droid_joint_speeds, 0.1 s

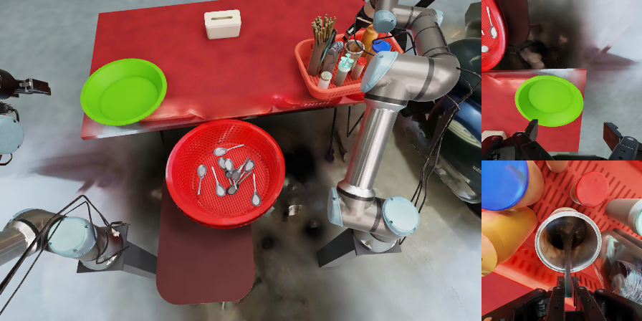R joints 72 -45 57 -114 -73 -56, 858 -550 147, 27 23 -94, -65 76 0, 13. L joints 73 -127 111 -103 -82 -16, 370 566 433, 51 1 -86, -2 100 0, 88. Camera -215 -16 1072, 45 -1 -89, -6 -100 -2

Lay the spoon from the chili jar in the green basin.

[0.00, -0.05, -0.18, 0.23, 0.00, 0.00, 1.00, 0.00, 0.00, 0.00, 0.00, 0.00, 0.00, 0.00]
